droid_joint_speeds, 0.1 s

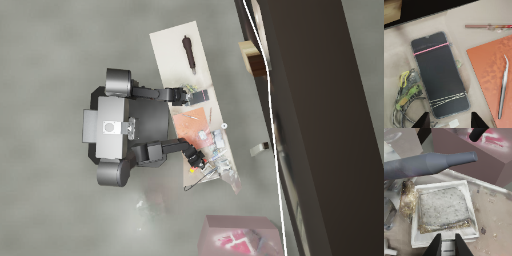R joints -10 -10 9 -65 -14 -58 10, 551 -218 47, 55 -60 -58, -74 -67 -1, 10. L joints -14 -1 -6 119 -2 5 -69, 428 182 171, 58 0 -81, 0 -100 0, 31. Torso joints 20. Base. Camera 413 13 2005, 3 0 -100, 100 5 3

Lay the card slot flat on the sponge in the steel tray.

[-0.14, 0.09, -0.09, 0.21, -0.12, 0.16, -0.10, 0.94, 0.00, 0.00, 0.00, 0.00, 0.00, 0.00, 0.00, 0.68, 0.000, 0.000, 0.000, 0.00]
